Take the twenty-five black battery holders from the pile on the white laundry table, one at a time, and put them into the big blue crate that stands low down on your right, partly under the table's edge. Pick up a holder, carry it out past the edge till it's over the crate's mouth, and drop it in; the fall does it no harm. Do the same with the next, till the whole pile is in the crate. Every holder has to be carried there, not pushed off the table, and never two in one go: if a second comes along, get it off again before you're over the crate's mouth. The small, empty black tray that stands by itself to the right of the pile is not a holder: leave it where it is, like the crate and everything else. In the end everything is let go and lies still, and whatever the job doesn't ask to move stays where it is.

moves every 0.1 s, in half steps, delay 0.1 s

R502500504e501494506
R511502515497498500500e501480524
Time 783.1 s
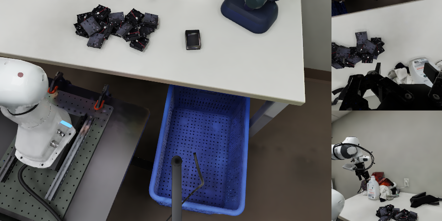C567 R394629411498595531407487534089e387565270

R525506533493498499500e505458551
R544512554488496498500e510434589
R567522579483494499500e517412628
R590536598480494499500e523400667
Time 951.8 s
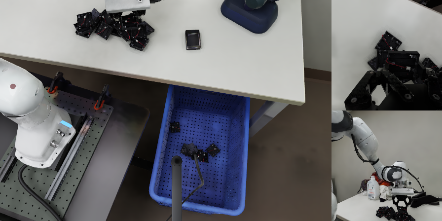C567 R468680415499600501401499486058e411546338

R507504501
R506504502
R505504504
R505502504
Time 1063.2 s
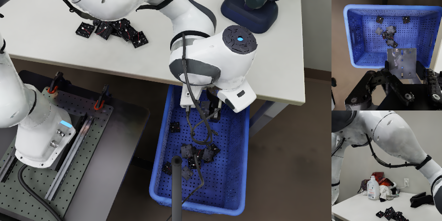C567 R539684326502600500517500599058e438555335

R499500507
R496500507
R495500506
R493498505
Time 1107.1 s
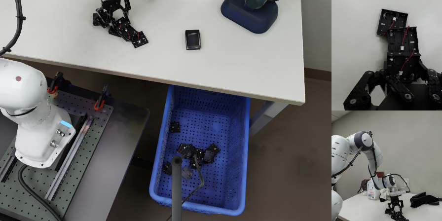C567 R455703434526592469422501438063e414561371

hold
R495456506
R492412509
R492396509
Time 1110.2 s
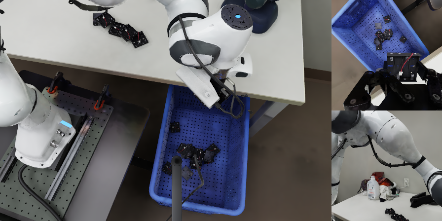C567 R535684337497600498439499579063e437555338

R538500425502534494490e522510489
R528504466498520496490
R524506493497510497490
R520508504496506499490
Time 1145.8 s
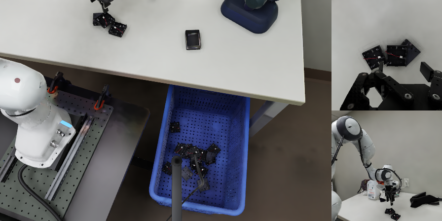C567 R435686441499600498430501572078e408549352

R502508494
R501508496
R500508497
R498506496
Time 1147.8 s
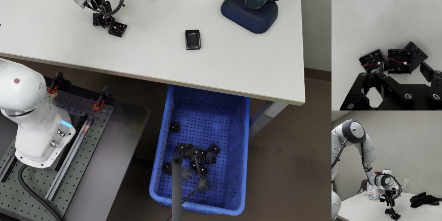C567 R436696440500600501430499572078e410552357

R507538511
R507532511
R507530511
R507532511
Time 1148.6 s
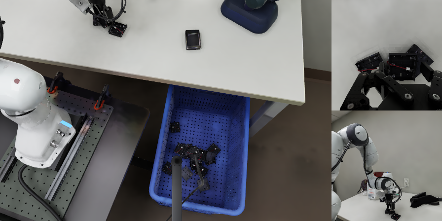C567 R436702440500600501430499572078e412554361

R507514514
R507514514
R507514514
R507514511
R506510508
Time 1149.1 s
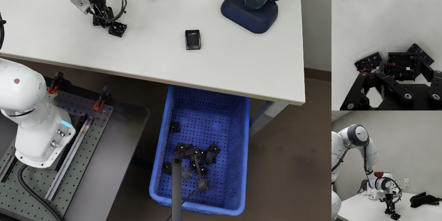C567 R436704441500600501430499572078e412555363

R505506504
R503502503
hold
R501496498
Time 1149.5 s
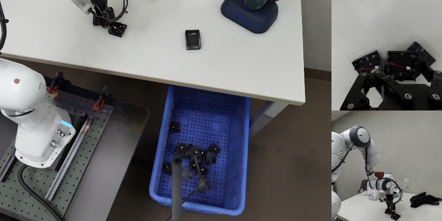C567 R436705442500600500430500571078e413556364

R500496497
R498496496
R497496497
R497496497
R497496497
R497496497
R497496497
R497496497
R497496497
R497496497
R498496496
R498498496
R499498494
R499500494
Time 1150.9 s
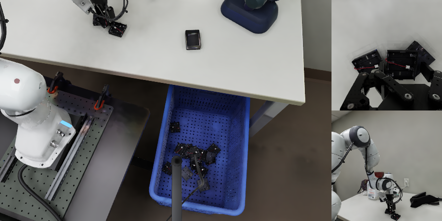C567 R437704442500600501430500571078e413556364

R500500497
hold
hold
hold
R500500500500500500460
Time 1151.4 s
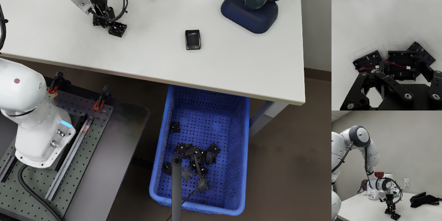C567 R436704442500600501430500571078e413556364

R500500500500500500460
R500500500500500500460
R500500500500500500460
R500500500500500500460
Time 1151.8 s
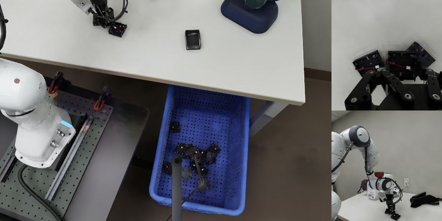C567 R436704442500600501430500571058e413556364

R500500500500500500460
R500500500500500500460
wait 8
R500454500
R500408500
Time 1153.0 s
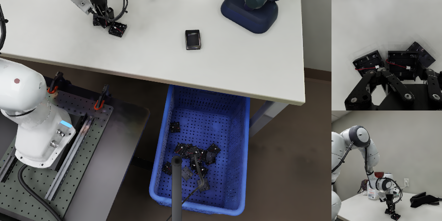C567 R437704442500600501430500571058e412555363

R500394497
R498394496
R497428495
R495464493
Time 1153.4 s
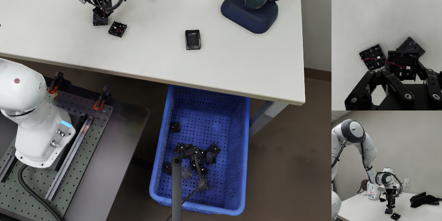C567 R437689442501600502430499571058e410551355

R495490493
R495504493
R495506496
R497504500
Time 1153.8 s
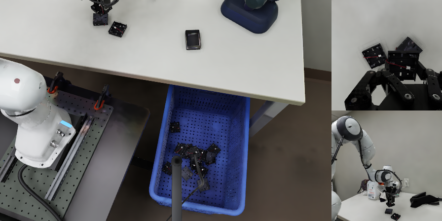C567 R437688441501600501430500571058e409550352

R497502503
R499502504
R501500506
R501500506
R501500506
R501500506
R501500506
R501502506
R499502504
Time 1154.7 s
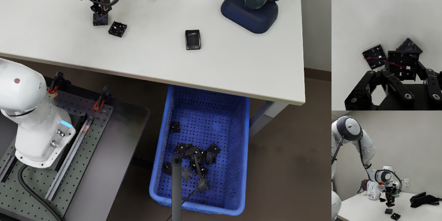C567 R437688441500600501430500571058e409550352

R500504503
hold
hold
hold
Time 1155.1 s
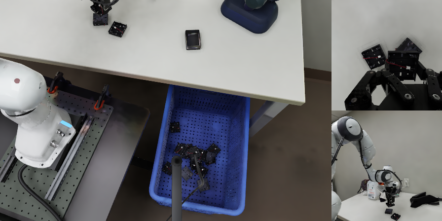C567 R436688442500600500430500571058e409550353

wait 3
R526498493500508500490e506500499
R593500475499530502490e523504501
R690500439497564503490e546508501
R793502383496600505490e572514497
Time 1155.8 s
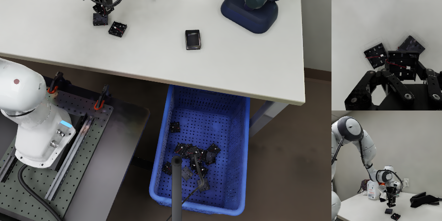C567 R442688440499600501435499576058e411550352

R742504398496582502490e560512500
R777506342496600502490e573516493
R671506392497572500490e548512498
R724502319497598500490e564516485
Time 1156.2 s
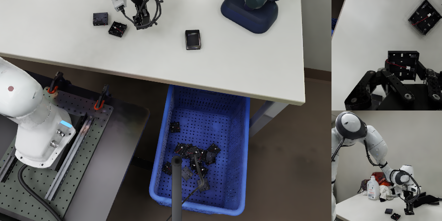C567 R487688418498600500478499598058e421552350

R656502364497574500490e546512488
R708496272497602500490e563516474
R644498331497576500490e546512481
R671492245497598500490e558516467
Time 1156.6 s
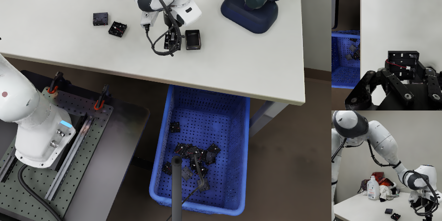C567 R515687389498600501521499598058e429553347

R613494318497572500490e542512477
R623488246496590499490e550516464
R611484211496598499490e550516455
R579488275496578499490e539514468
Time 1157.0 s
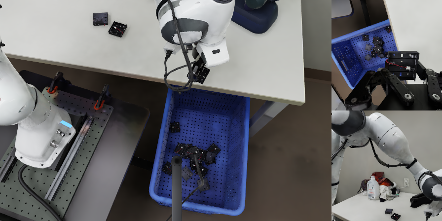C567 R532686358498600502554499584058e435555342

R560486282496570499490e535512467
R535490353496552499490e525510479
R522496417496536499490e515508491
R512500463497522500490
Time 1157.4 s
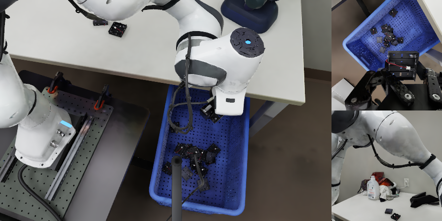C567 R542683323500600501579499562058e440556336

R505502494497514500490
R503502503497510500490
R502502501497510500490
R502502501497508500490
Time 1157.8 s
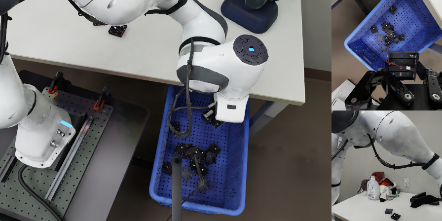C567 R542683322500600501580499559058e441556335

R500502500497506500490
hold
R501500496
R499496494497500500520
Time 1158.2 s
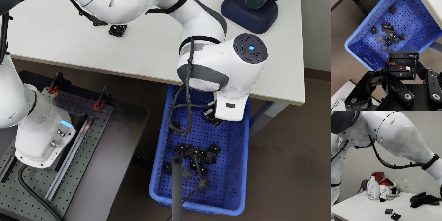C567 R542684323500600501582500557058e441557336

R501494493498500499520
R499494494498498499520
R498496496499498502512
R497496497
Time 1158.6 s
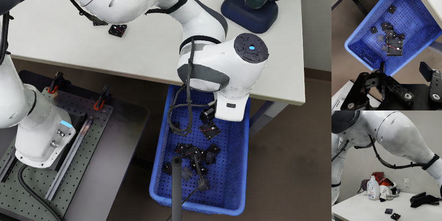C567 R543683322500600500583500556077e441557336

R497498497
R495498496
R495498496
R497498497
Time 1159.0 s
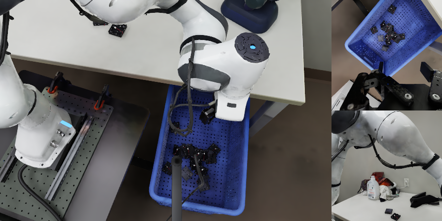C567 R543683322500600500582500557079e441557336

hold
hold
hold
R494502526e495496503
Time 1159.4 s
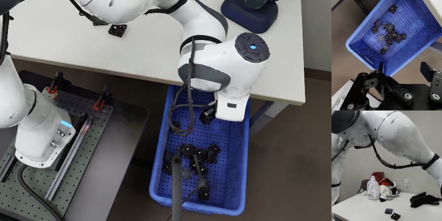C567 R542683322499600500582501557079e441557336

R481510593500492500500e484494516
R451520692502482501500e471490533
R404530796503470503500e452484549
R410524745503476500500e455484536
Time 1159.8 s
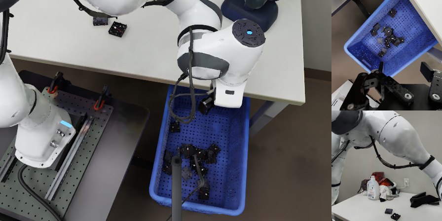C567 R540685337498600499579502561079e440557339

R364522779504470498500e440478536
R308518793503464497500e423472530
R339508717504472495500e435474516
R282506740505464494500e420472515
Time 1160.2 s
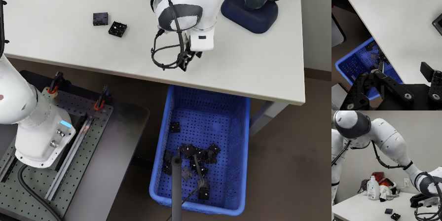C567 R520690382495600498567505574079e433556348

R345500644507476495500e442476499
R291502660507470495500e432474498
R247500660505464494500e421474495
R296498619505472494500e437478492
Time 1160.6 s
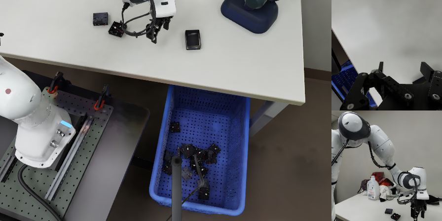C567 R492691412496600497553504584079e424553352

R277496607508472494500e433478487
R305496573508474494500e443480481
R347494545507480495500e455482479
R403492521508488496500e469486477
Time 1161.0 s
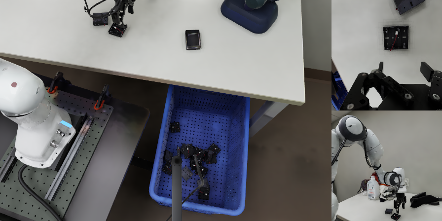C567 R459692431499600497539504592079e415551354

R457492501507496498500
R494492492507500498500
R503492490507502498500
R501494493507502498500
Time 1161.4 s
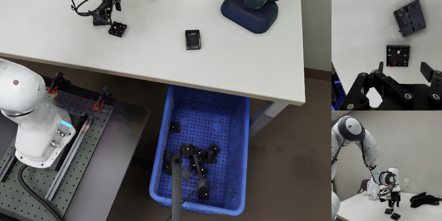C567 R450692433499600497536503593079e412551353

R498494493507500498500
R498494493
R497494495
R497496497
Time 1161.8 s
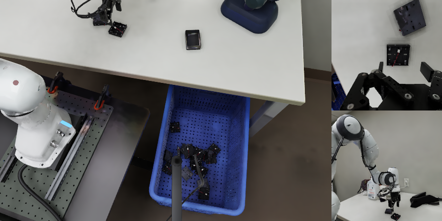C567 R450692432500600499536501593079e412550352

hold
hold
hold
R503502503
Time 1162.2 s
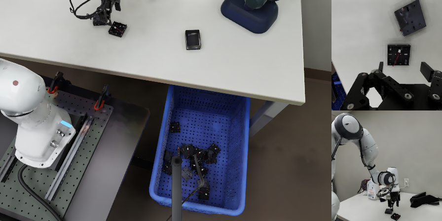C567 R450691432500600500536500593079e412549351

R503502503
R503502503
R503502503
R500502503
R500502503
R500502503
R500502503
R503502503
R503502503
R503502503
R503502503
R502502501
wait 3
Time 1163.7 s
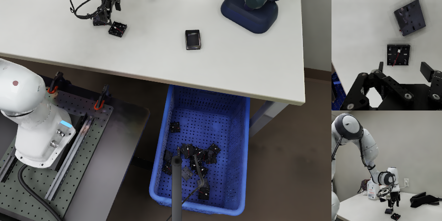C567 R450691432500600500536500593079e412550351

hold
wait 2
R504528498
R507550498
R508560499
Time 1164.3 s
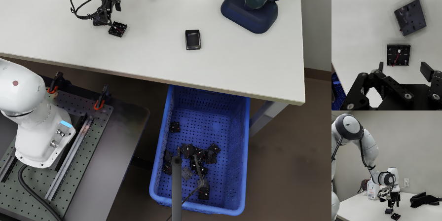C567 R450692432500600500535500593079e412550352

R507564501
R506558502
R503548505
R502538507
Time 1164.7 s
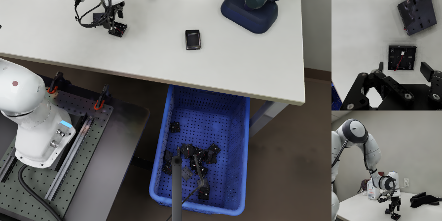C567 R451701431500600499535501594079e415553357

R502530507
R502524507
R502520507
R501518506
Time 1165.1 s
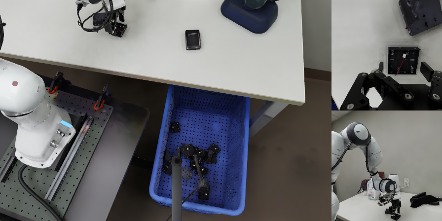C567 R451706431500600499535501594079e416555361

R499520507
R498518506
R498514506
R498508506
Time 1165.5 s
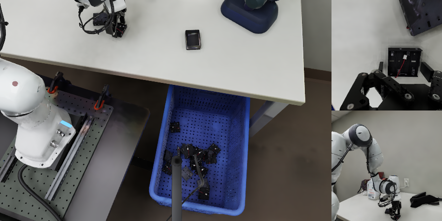C567 R452708431500600499535501594079e417556363

R498504506
R498500506
R498500506
R496500505
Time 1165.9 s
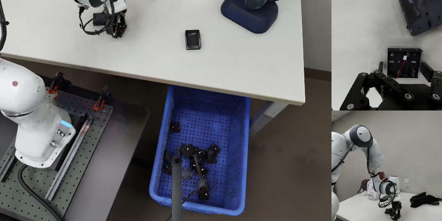C567 R452709431500600499535501594079e417557364

R496500502
R496500499
R496500499
hold
